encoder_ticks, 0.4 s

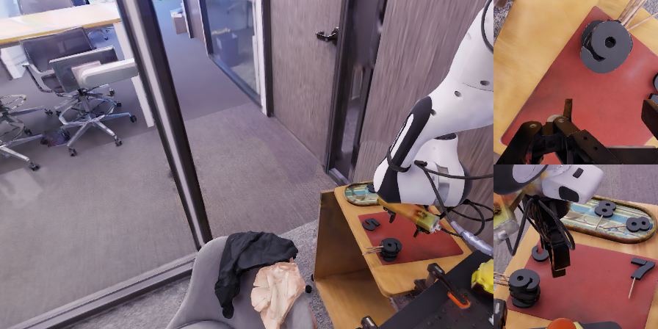R joints -11 25 -8 -150 22 176 35, 368 -174 87, 1 -2 -100, 97 22 0, 71. Camera 64 439 839, 71 -31 -64, -47 -88 -10
1917,2333,1953,338,2302,4055,2449,71

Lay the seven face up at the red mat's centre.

1673,2453,1998,541,2126,3971,2050,70
